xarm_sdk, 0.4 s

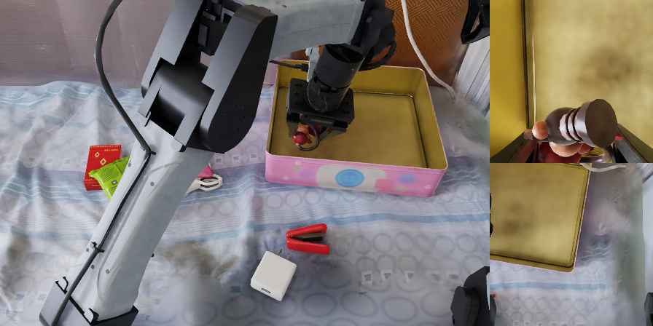R 273 -270 300, 44 0 -90, 2 -100 1, 98. L 359 -68 63, 19 14 -97, -9 -98 -16, 50. Camera -156 51 548, 67 -2 -74, -2 -100 0
right.set_servo_cartesian([273.1, -269.9, 299.7, 179.5, -26.3, 1.4])
right.set_gripper_position(850)
left.set_servo_cartesian([358.5, -67.8, 63.1, -170.5, -9.8, -7.0])
left.set_gripper_position(429)

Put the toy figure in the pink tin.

right.set_servo_cartesian([273.1, -269.9, 299.9, 179.5, -26.4, 1.5])
left.set_servo_cartesian([358.8, -67.6, 41.1, -169.2, -10.9, -9.1])
left.set_gripper_position(386)
